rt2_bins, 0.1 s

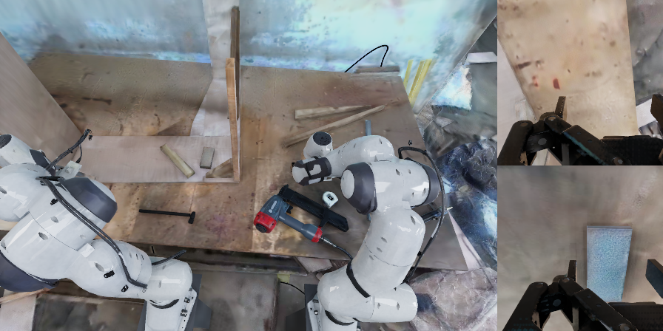R 577 -208 33, 16 3 -99, -15 99 0, 74. L 274 728 213, -1 0 -100, -98 18 1, 88. Camera -116 17 1141, 54 3 -84, 8 -100 1

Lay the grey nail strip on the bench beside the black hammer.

0 128 128 126 128 128 128 41 128 128 128 128 128 128 0
